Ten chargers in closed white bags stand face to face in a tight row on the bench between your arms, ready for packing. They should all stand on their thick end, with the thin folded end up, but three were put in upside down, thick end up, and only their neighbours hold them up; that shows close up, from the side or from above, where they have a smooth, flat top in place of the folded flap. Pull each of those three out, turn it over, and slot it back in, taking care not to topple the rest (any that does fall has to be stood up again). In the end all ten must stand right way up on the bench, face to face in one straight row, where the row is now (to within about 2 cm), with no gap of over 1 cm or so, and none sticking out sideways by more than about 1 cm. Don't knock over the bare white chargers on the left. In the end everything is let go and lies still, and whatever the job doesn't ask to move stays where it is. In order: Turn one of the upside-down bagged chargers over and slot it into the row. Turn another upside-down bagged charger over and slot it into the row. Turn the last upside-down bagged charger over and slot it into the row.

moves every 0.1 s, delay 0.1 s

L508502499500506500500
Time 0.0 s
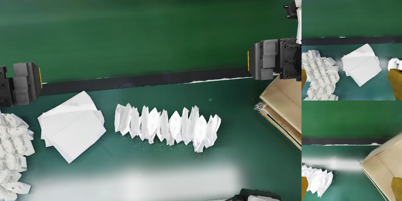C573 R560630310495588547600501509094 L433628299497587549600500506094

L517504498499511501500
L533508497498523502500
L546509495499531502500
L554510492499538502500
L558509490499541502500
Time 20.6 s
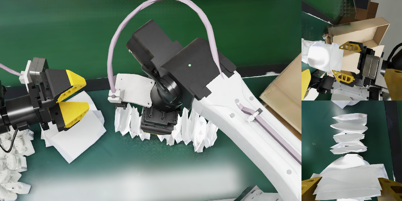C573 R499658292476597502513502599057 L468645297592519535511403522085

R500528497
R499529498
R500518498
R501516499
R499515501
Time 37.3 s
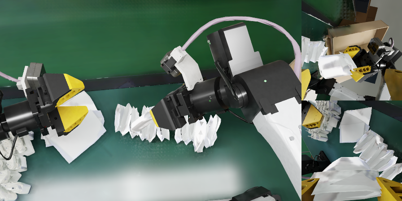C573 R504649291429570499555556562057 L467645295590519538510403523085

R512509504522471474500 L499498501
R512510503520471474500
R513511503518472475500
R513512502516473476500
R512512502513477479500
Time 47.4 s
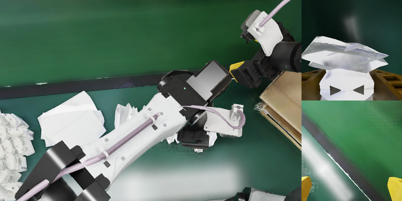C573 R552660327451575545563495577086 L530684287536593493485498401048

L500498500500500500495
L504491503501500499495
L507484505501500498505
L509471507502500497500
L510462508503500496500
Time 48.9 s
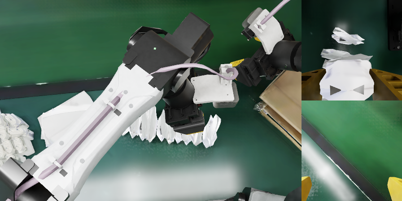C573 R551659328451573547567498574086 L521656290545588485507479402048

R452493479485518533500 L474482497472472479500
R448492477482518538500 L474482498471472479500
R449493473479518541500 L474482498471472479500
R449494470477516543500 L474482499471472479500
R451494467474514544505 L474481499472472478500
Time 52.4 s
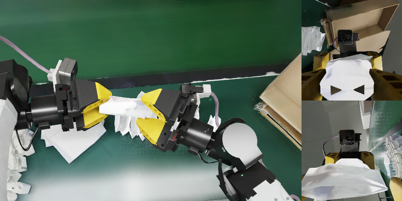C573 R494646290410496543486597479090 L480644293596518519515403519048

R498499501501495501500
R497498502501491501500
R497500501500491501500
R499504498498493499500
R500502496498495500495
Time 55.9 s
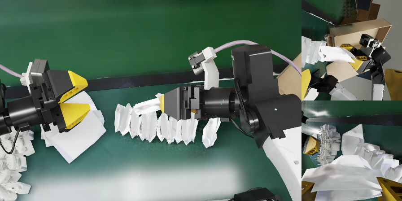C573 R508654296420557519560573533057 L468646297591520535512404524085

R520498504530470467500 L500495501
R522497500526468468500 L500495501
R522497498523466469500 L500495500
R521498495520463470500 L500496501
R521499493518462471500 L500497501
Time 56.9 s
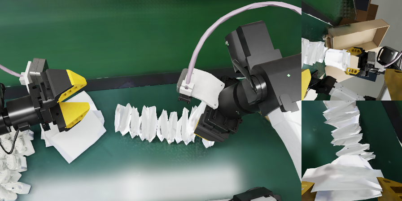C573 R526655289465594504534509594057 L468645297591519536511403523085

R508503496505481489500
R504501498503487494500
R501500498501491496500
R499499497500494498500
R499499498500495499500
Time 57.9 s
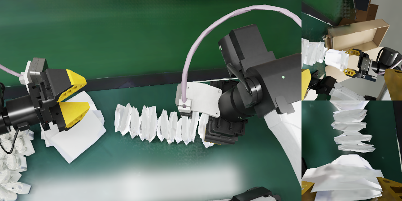C573 R529656287475597503515501599057 L468645297591519536511403523085

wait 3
R501508501
R502516501
R502531500
R503543497
R504534494
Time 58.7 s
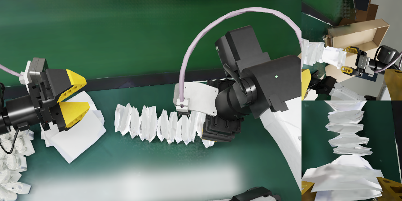C573 R528661289475597504514500599057 L468645297591519536511403523085

R504531493
R503530496
R503531495
R504523493
R503520494
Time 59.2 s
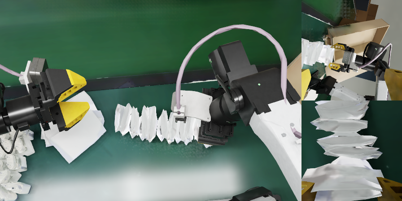C573 R528673289476597503514500599057 L468645297591519536511403523085

R503519495
R503519495
R503517494
R502516494
R502516494
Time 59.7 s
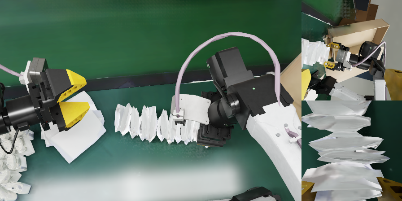C573 R528678289476597504514500599057 L468645297591519536511403523085

R502516494
R502516494
R502514494
R502511494
R502509494
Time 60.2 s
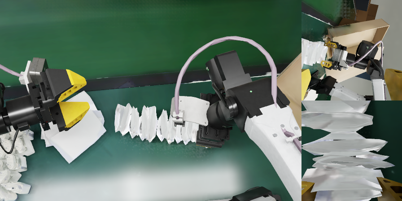C573 R528680290476597504514499599057 L468645297591519536511403523085

R502509494
R502509494
R502509494
R501506495
R500503497
hold
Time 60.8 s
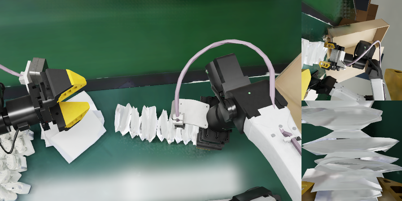C573 R529682288476597502514501599057 L468645297591519536511403523085

hold
hold
hold
hold
R500500500500500500530
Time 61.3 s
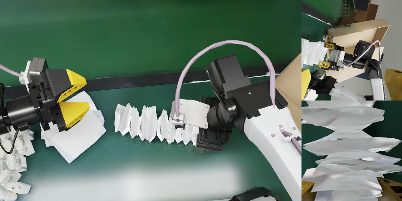C573 R529683288476597502514502599057 L468645297591519536511403523085

R500500501501500500530
R500491501501500500516
R500482500
R500467500
R498452505504500501500
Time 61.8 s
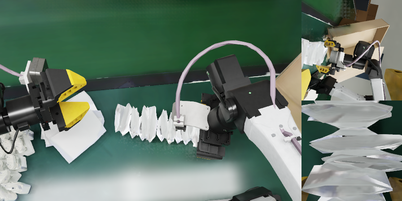C573 R529682286476597499514505599086 L468645297591519536511403523085

R496446503506500502500
R495447498506500502500
R495457495505500501500
R494465496505500501500
R494477498504500501500
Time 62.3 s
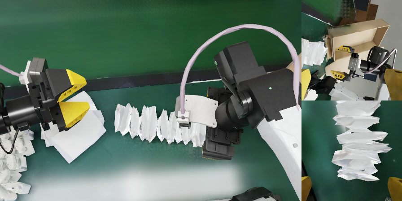C573 R529665284476597500514504599086 L468645297591519536511403523085

R496485501504500501500
R496489501503501501500
R497490501503500501500
R497490501503500501500
R497490501503500501500
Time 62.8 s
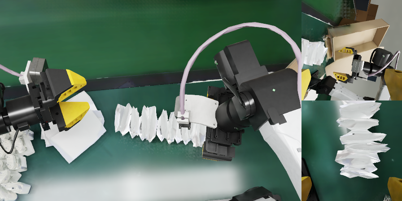C573 R529663284476597500514503599086 L468645297591519536511403523085

R497491501
R498494501
R499498500
hold
hold
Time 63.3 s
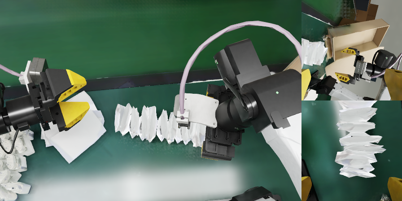C573 R528660284475597503514501599086 L468645297591519536511403523085

hold
hold
hold
hold
hold
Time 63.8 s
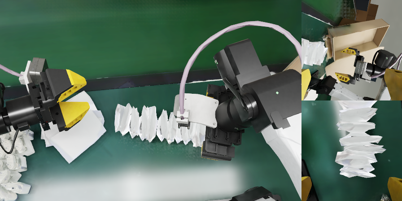C573 R528660284475597503514501599086 L468645297591519536511403523085

hold
hold
hold
hold
hold
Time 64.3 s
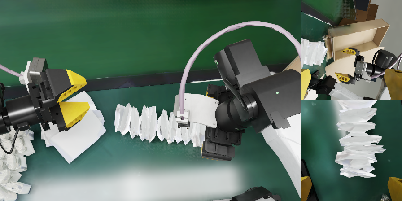C573 R528660284475597503514501599086 L468645297591519536511403523085

hold
hold
hold
hold
hold
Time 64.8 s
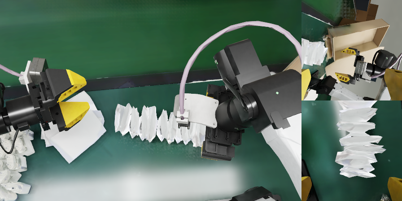C573 R528660284475597503514501599086 L468645297591519536511403523085

done
